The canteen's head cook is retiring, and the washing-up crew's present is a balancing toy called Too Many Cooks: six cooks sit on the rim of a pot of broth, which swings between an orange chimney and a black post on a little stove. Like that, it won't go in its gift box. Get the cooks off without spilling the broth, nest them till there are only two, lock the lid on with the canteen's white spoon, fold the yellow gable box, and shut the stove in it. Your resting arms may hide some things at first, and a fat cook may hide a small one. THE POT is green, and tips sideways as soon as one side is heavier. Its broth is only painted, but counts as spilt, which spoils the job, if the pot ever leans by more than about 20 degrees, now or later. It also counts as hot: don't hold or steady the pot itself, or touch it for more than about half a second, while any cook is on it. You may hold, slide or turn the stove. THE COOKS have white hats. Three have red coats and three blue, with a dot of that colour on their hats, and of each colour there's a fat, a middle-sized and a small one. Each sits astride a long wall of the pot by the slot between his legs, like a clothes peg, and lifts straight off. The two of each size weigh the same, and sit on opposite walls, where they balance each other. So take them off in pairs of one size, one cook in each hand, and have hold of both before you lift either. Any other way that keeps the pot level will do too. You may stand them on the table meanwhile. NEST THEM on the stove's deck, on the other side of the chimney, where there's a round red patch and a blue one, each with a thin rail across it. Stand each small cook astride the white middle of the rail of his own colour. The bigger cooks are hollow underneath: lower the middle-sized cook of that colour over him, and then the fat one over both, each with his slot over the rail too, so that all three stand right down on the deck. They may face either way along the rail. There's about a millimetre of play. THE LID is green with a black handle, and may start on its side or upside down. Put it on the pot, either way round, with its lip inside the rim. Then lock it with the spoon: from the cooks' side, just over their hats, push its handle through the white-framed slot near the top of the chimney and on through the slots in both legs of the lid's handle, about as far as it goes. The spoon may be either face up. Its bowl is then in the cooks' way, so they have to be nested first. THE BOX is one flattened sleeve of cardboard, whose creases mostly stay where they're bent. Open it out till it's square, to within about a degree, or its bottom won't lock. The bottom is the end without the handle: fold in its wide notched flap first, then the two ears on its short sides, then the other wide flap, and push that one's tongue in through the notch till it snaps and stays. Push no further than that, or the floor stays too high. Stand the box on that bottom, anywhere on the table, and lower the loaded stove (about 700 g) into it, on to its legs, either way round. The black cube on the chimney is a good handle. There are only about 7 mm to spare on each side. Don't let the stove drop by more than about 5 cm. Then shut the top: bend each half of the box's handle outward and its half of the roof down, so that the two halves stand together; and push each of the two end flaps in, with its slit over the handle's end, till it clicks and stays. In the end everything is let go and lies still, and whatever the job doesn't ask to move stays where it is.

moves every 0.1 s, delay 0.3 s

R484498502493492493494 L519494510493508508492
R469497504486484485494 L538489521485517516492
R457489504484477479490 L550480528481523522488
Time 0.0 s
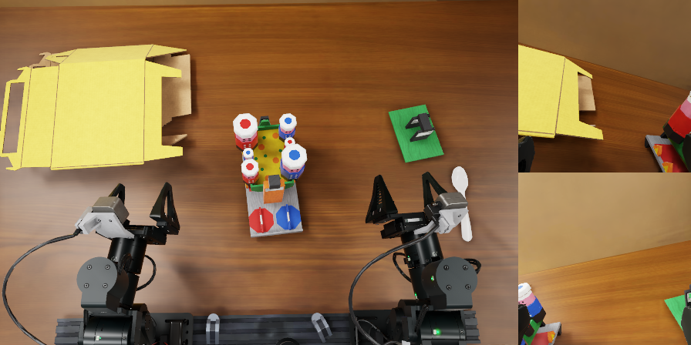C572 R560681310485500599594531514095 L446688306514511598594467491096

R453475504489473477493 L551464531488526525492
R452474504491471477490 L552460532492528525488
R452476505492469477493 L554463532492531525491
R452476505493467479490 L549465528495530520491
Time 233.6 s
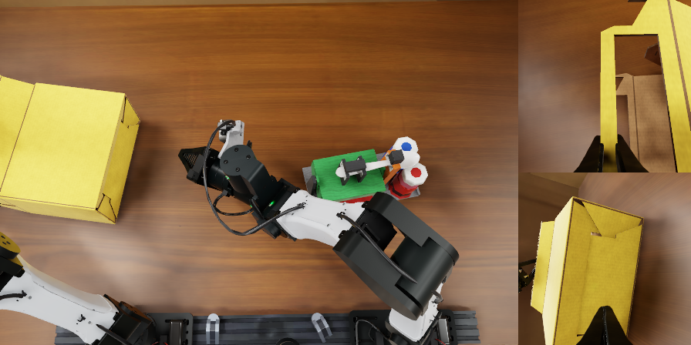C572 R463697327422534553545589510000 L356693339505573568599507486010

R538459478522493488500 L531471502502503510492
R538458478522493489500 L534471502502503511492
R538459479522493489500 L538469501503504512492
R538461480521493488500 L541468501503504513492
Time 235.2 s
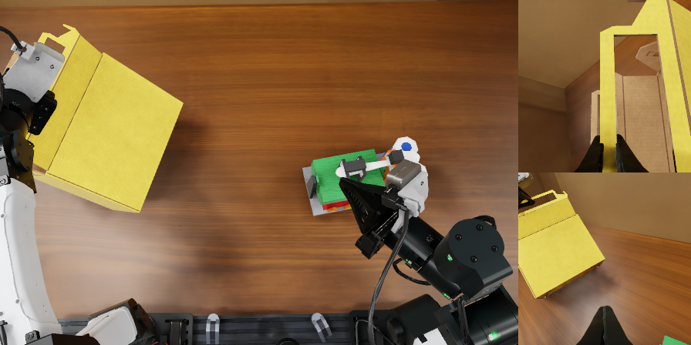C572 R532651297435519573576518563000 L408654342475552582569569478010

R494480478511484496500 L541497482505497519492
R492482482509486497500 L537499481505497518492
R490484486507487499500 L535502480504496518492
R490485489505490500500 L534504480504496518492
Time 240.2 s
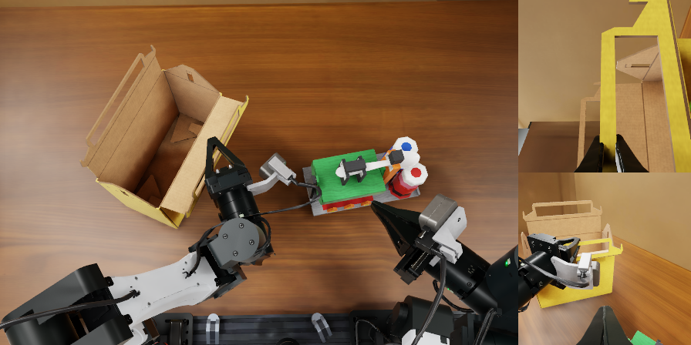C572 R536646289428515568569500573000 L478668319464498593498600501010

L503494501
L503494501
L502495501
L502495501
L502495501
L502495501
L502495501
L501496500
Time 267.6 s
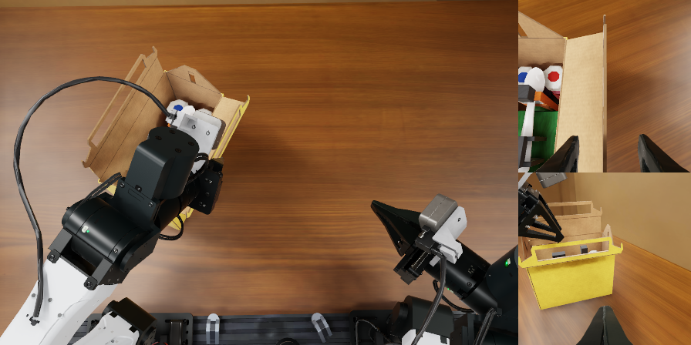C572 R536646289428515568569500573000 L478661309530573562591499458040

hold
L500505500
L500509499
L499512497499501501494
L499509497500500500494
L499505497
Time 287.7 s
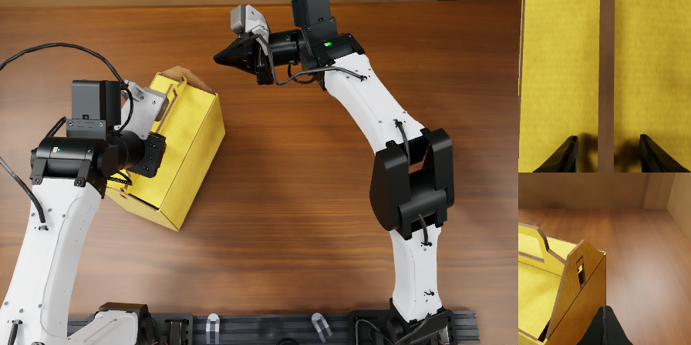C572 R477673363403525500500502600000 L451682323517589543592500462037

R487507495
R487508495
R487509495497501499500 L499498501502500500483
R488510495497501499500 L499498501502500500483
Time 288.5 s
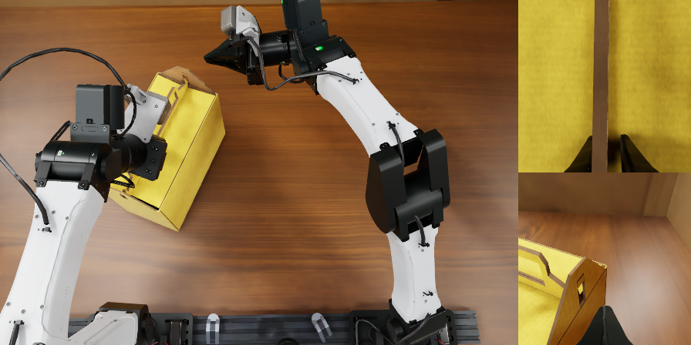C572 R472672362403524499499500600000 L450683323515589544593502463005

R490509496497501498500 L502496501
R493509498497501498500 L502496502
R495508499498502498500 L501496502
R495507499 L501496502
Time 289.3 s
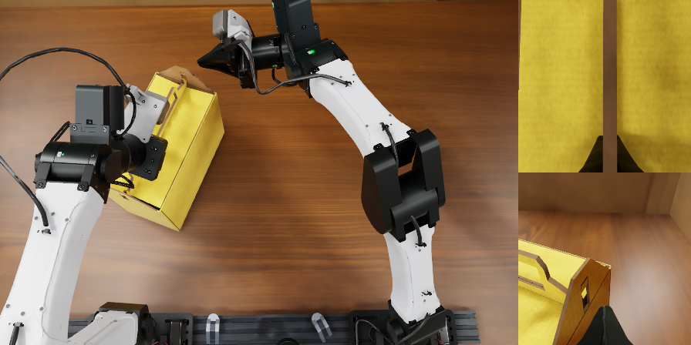C572 R469674361403525500500501600000 L450683323515589544593503463006

L501496502
L502496501
R501498500 L502496502
R500497500 L501496502
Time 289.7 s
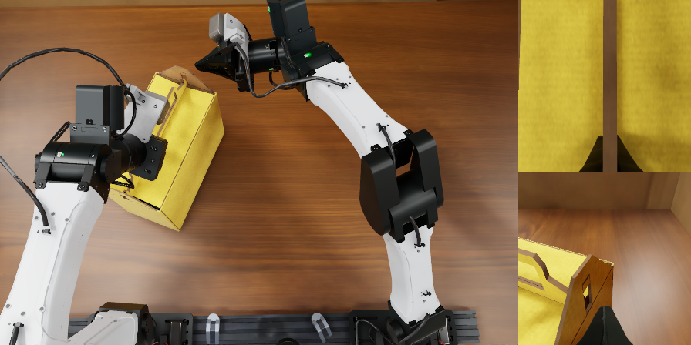C572 R468676361403526500501503600000 L450683323515589544593503463006

R500497500 L501496502
R500497500 L502496502
R500497500 L502496501
R500497500 L501496502
R500497500 L501496502
R500497500 L502496502
R500497500 L502496501
R500498500 L502496502
R500497500 L502496502
R500498500 L501496502
R500498500 L502496501
R500498500 L502496501
R500498500 L501496502
R500498500 L502491504502501498496
R500498500 L502486506503501498496
R500498500 L502485506503501498496
R500498500 L502484506503501498496
R500498500 L502485506503501498496
R500498500 L502484507503501498496
R500498500 L502488505503501498496
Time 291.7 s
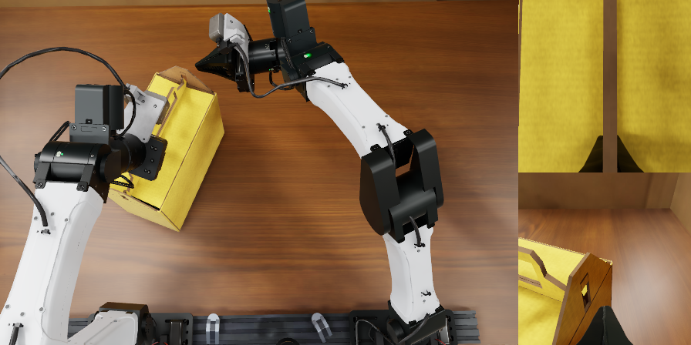C572 R468676361403526500501503600000 L450682322515589544593503463006

R500498500 L502491504502501498496
L502494503501501498496
R500498500 L502495502
L502495502
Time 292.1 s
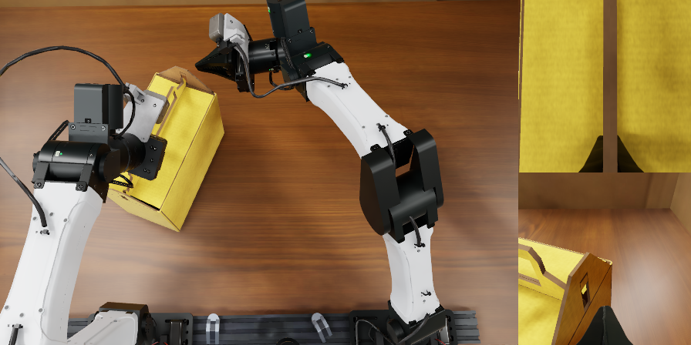C572 R468676361403526500501503600000 L450682322515589544593503463006

R500498500 L502495502
R500498500 L502495502
L502495502
L502495502
L502495502
L502495502
L503495502
L503495502
L503495503
L503495503
L502496503
L502496503
L501496503
L501496503
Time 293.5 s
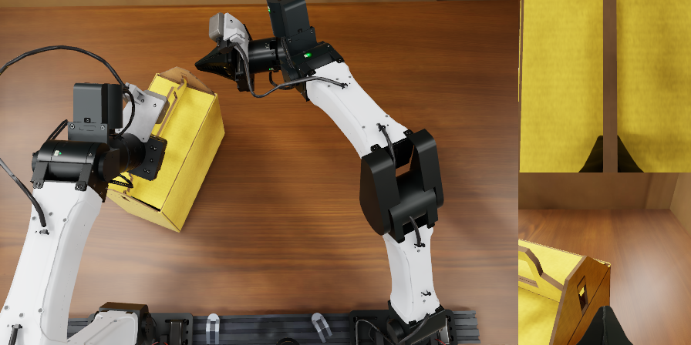C572 R468676361403526500501503600000 L450681322516589543593502462006

L500497503
L500497502
L500497502
L500497502
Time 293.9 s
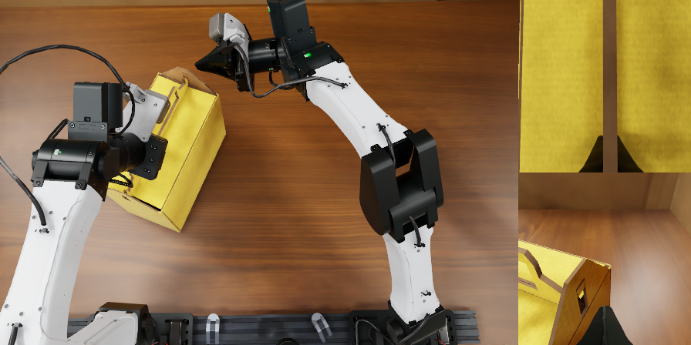C572 R468675361403526500501503600000 L451681322517589543592501462006

L500497502
L500497502
L500497502
L500497502
L500497502
L500498502
R499492494501499501500 L500498502
R499484489502499502500 L500498502
R497484486 L500498501
R496486482501498501500 L500498501
R495497480 L500498501
R495506480496499499500 L500498501
R495511482496500499500 L500498501
R495511484496500499500 L500498501
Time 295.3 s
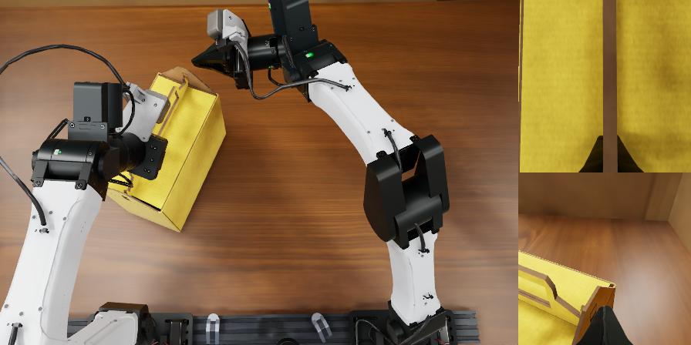C572 R467668357403523500499498600000 L451681322517589543592501462006

R496510486496501499500 L500498501
R497511488496501498500 L500498501
R497513489496502498500 L500498501
R497513490497502498500
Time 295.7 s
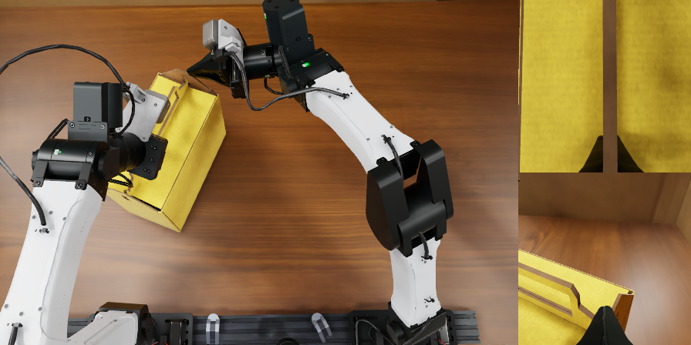C572 R465669353403522498497498600000 L451681322517589543592501462006

R498511493497502498500
R499509496497503498500
R501508498498503498500
R501508498498503498500
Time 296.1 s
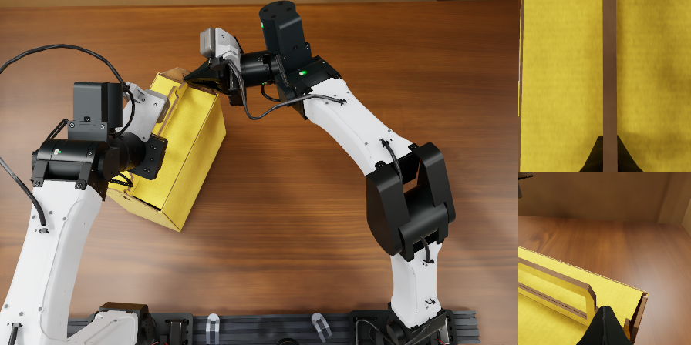C572 R464671350403522496496499600000 L451681322517589543592501462006

R508507513498504498500
R515506529498505498500
R519503534499504498514
R522503537501503499506
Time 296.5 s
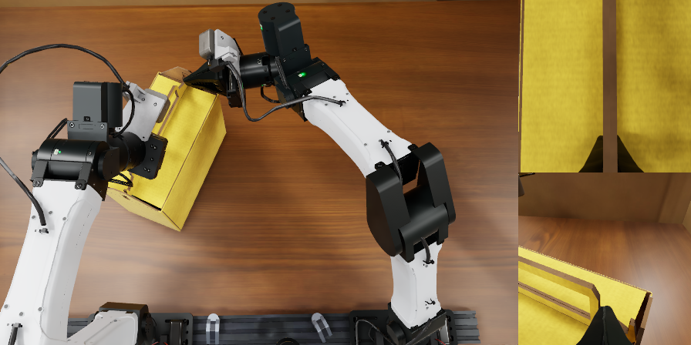C572 R464671350403522497497500600000 L451681322517589543592501462006

R531509524500501499511
R537510511499500499507
R543507506500499500519
R546503502501498500513
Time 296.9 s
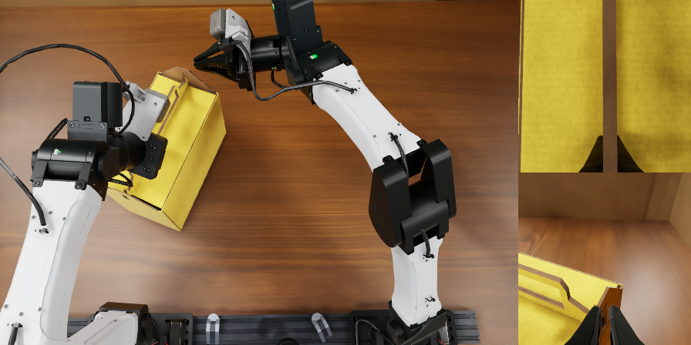C572 R471667358403524501502501600009 L451681322517588543592501462006

R542493500504498501514
R535485500508497503509
R525485499508497503508
R518488498506497502500
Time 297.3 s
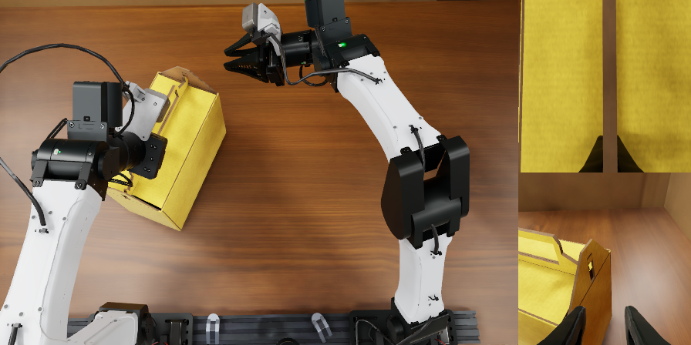C572 R484670361404526502503506600029 L451681322517588543592501462006

R512490499505497502500
R509489501506498502500
R502500498503497502500
R496511495499497501500
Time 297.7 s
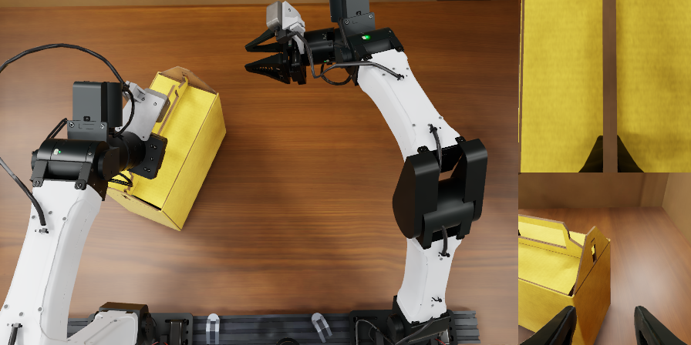C572 R492668360403526501502504600038 L451681322517588543592501462006

R496511495498497500500
R498511496497498500500
R499511497497498500500
R499510498
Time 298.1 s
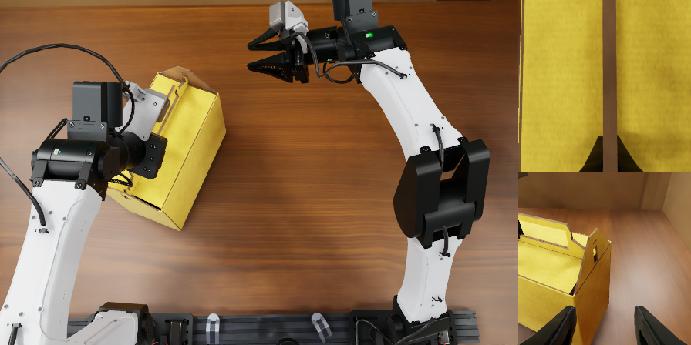C572 R492667360403525500501501600038 L451681322517588543592501462006

R499510498
R499510498
R499509499
R499510499
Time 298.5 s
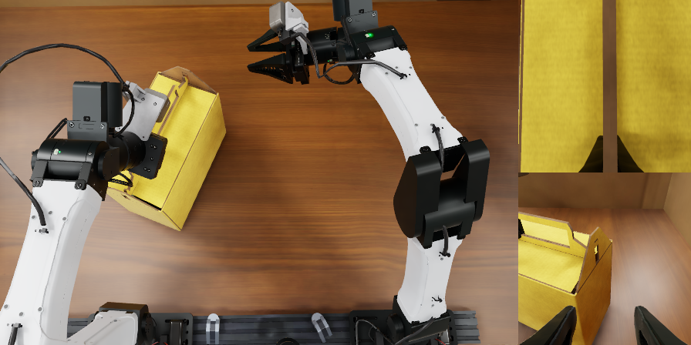C572 R492668360403525500500502600038 L451681322517588543592501462006

R499510500
R499509500
R499508500
R499505500
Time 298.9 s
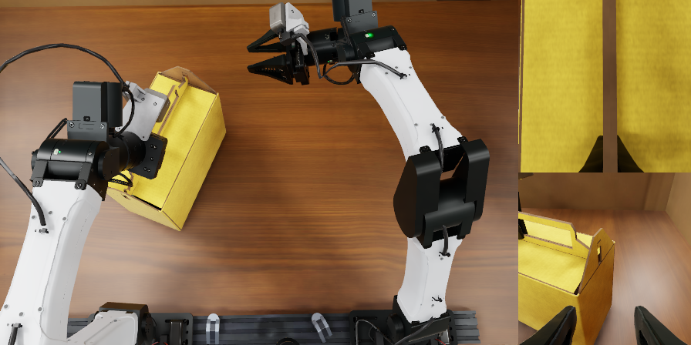C572 R492668359403525499499502600038 L451681323517588543592501462006

R500502500
hold
hold
hold
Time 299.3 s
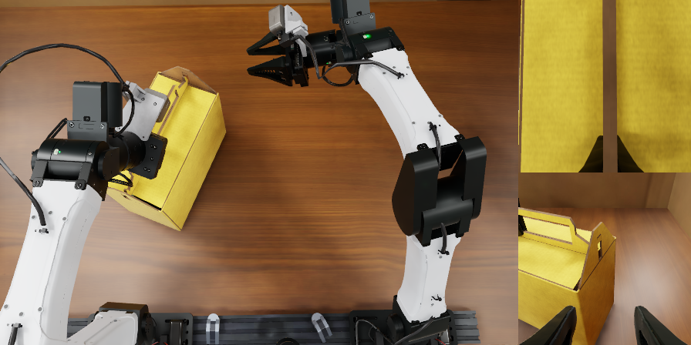C572 R492670360403525498499503600038 L451681323517588543592501462006

R486511496498499499494 L499501500
R471522493496498499494 L500502500
R464523493495498498488
R466519496494501498491
R472506504498503498487 L499502500
R474498509499505499491
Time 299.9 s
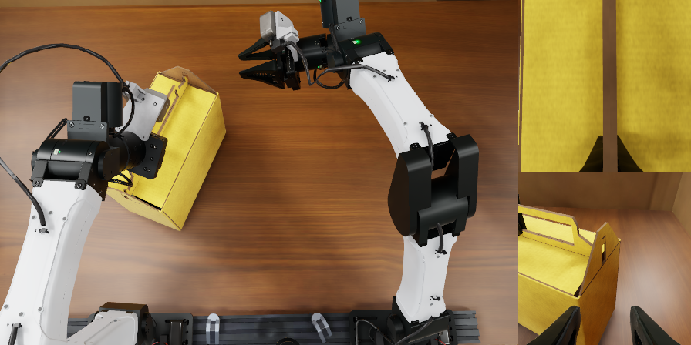C572 R484674357403524493494503600029 L451681323517588543592501462006

R473498510500505499489
R471497510500505499492 L500502499
R473495509500505499488 L500502499
R475493508501505499493 L500502499
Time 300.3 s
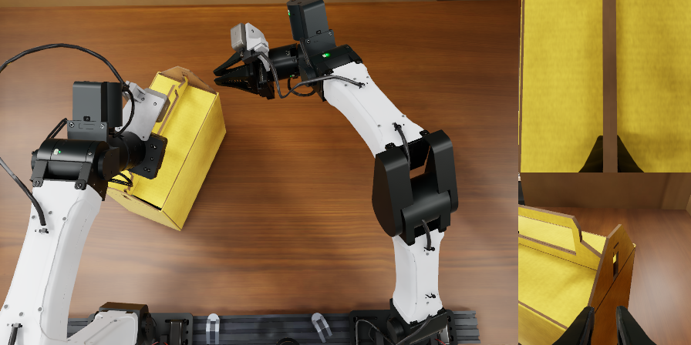C572 R474678356403524492493504600012 L451681323517588544592501462006

R484489503501505499500 L500502499
R489485496501504500500 L500502499
R490485491 L500502499
R491485486 L500502499
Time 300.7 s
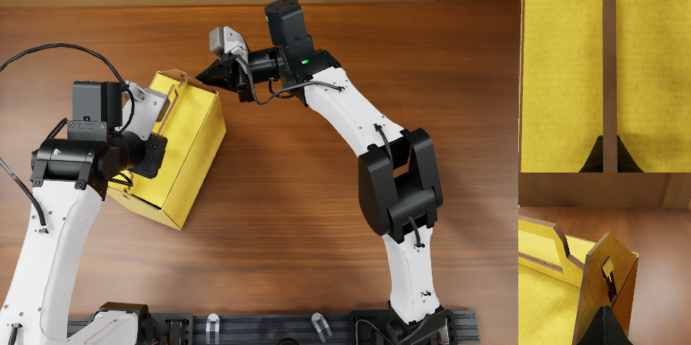C572 R467680356404526494495505600000 L451681323517588544592501462006

R491483481 L500502499
R489482477 L500502499
R488483475 L500502499
R487484473499496502500 L500502499
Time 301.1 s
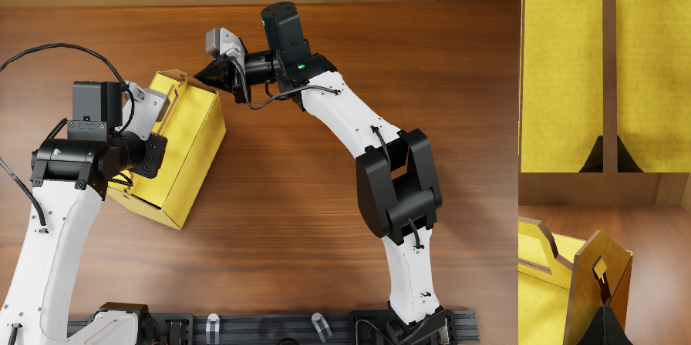C572 R466681357404527499500504600000 L451681323517588544592501462006

R486485471499494502500 L500502499
R485486469498493502500 L500502499
R484488467498493503500
R484489465498492503500
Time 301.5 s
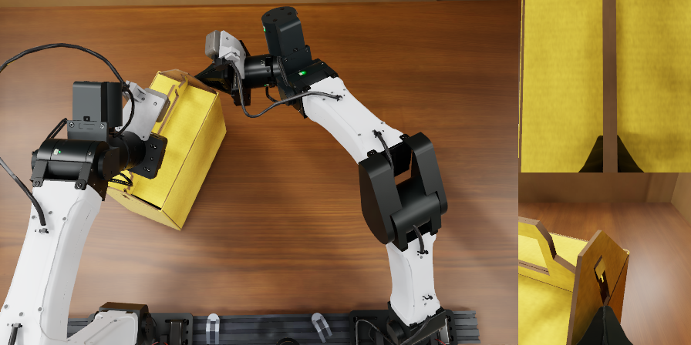C572 R467681357404528504504502600000 L451681323517588544592502461006

R487484471498493503500
R490479478498493504500
R490479478498492504500
R489479477498492504500
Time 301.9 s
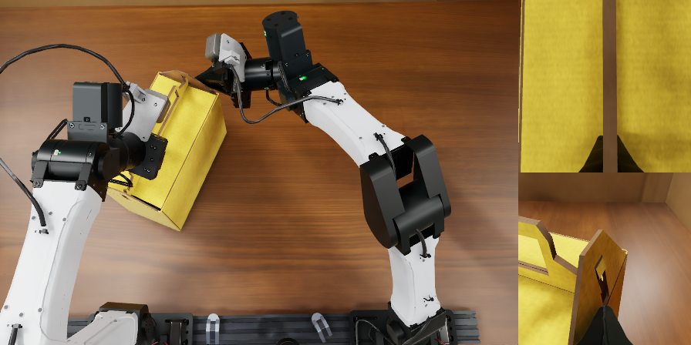C572 R467681356404528506506500600000 L451681322517588544592502461006

R489479477499492504500
R489479477499492504500
R489479477498492504500
R489479477498492504500
R489479477499492504500
R489479477499492504500
R492479482499492504500
R496480487499492504500
R499479492499492504500
R501479496500492505500
R499480497501493505500
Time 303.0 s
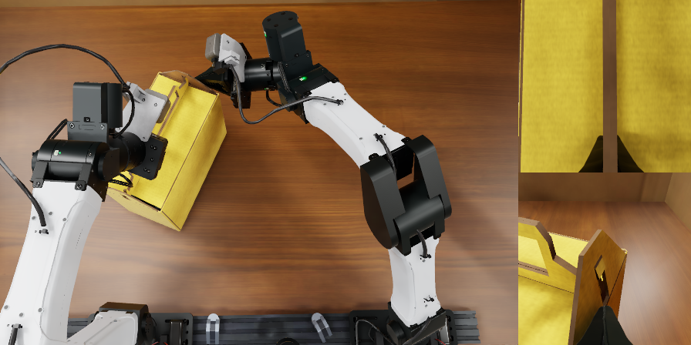C572 R467681356404529506507501600000 L451681322517588544592502461006

R500483501502494505500
R502484504502495504500
R503484505503496504500
R503482505503498503500
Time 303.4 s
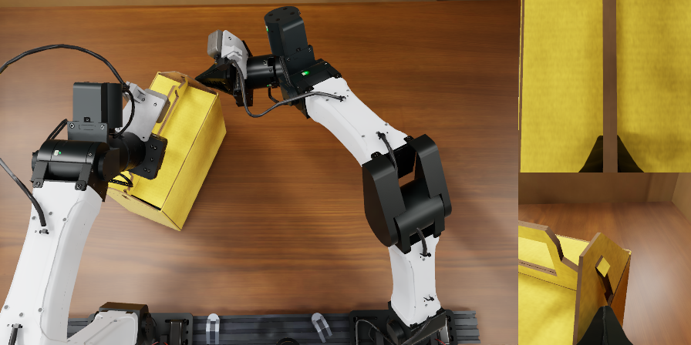C572 R468680356404528502503504600000 L451681322517588544592502462006

R503480505504498503500
R502477503504499503500
R501476502504499503500
R501478502504500502500
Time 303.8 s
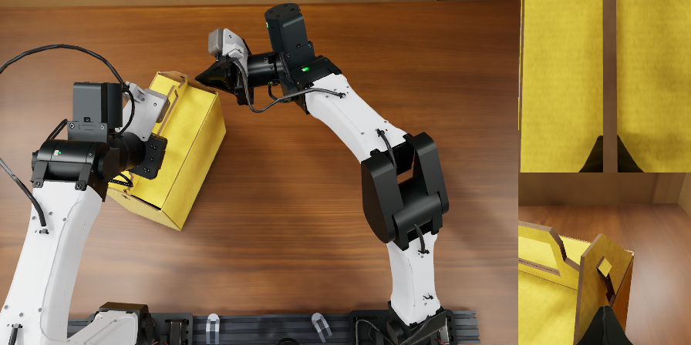C572 R468679356404527499500505600000 L451681323517588544592502462006

R502478503504500503500
R502478503504500503500
R502478503504500503500
R502478503504500503500
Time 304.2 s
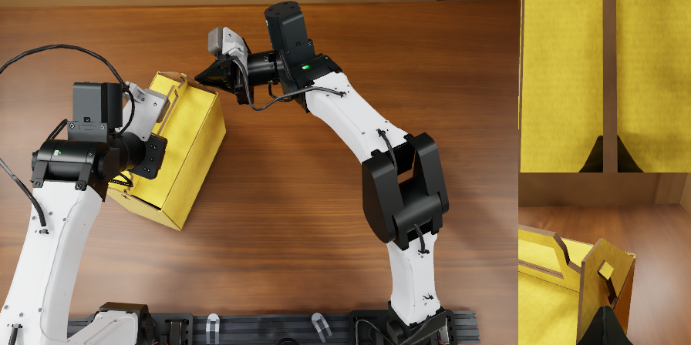C572 R468679355404527498500506600000 L451681323517588544592502462006

R502478503504500503500
R501480503504500503500
R501484503504500502500
R502488502503501501500
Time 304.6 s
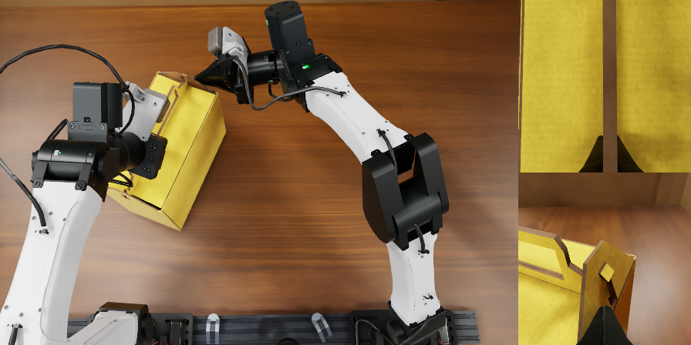C572 R468677355403526498499505600000 L451681323517588544592502462006

R502491502
R502494502
R502494502
R502496501
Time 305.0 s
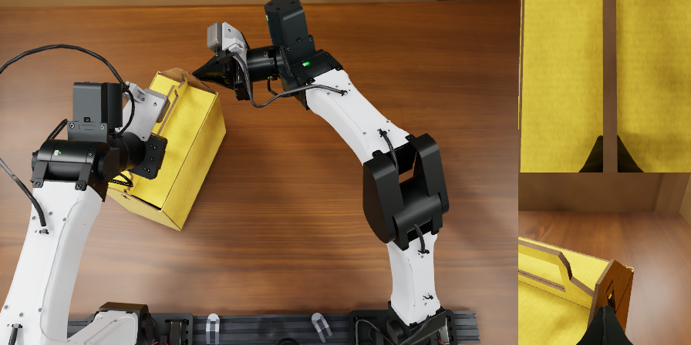C572 R467675356403525497498503600000 L451681323517588544592502462006

R501498501
hold
R500502501
R500503502
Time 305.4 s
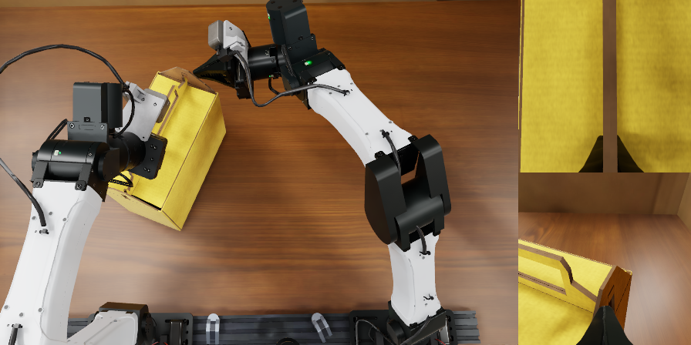C572 R468673356403524498498502600000 L451681323517588544592502462006

R500503502
R500502501
R500502501
R500502501
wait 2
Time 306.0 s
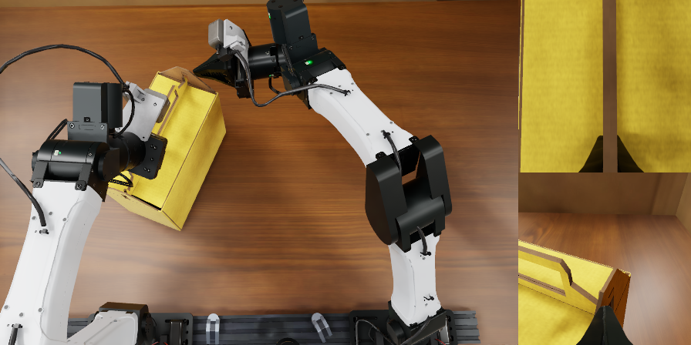C572 R468673356403524499499502600000 L451681323517588544592502462006

R498501497499498500500
R496500494499497501500
R494499491499496501500
R492498489499494502500
R491497487499493502500
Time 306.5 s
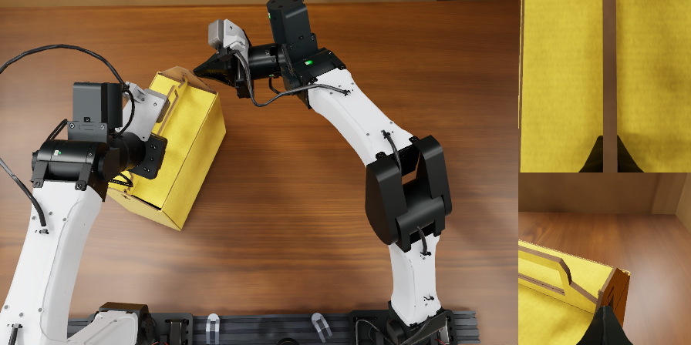C572 R468673356403525499499502600000 L451681323517588544592502462006

R491497485499493503500
R490498484499492503500
R489499482498492502500
R489500482498492502500
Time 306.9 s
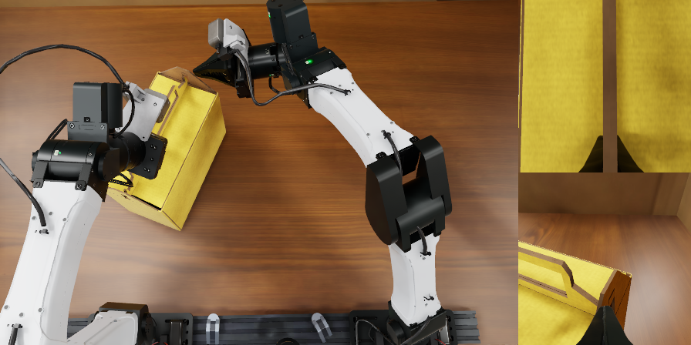C572 R468672355403524497498502600000 L451681323517588544592502462006

R489500482498492502500
R489500482498492502500
R490499482498492502500
R491500485498493502500
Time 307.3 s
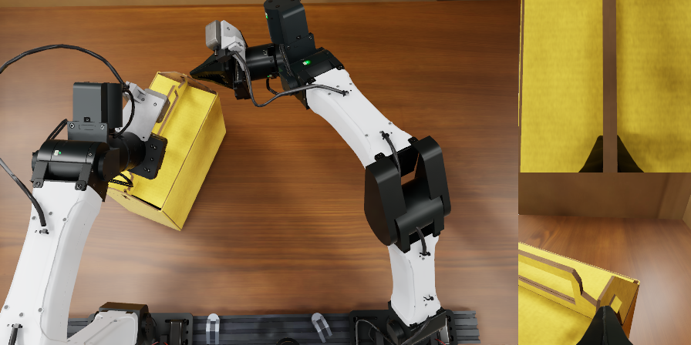C572 R466672353403523494495502600000 L451681323517588544592501462006

R492500487498494502500
R493501488498494502500
R493501489498495501500
R493501489499495501500
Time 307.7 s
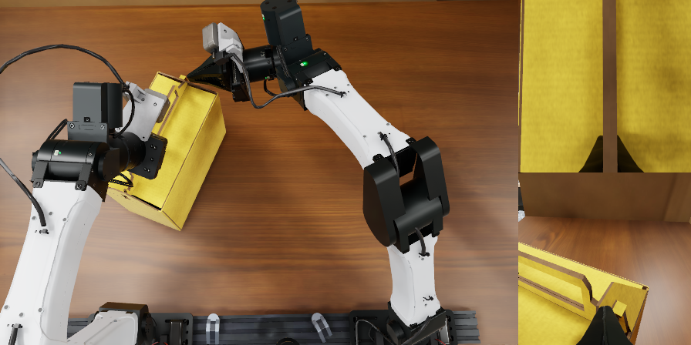C572 R466671352403522492492503600000 L451681323517588544592501462006

R494502491499496501500
R496502495
R499503498
R500503501
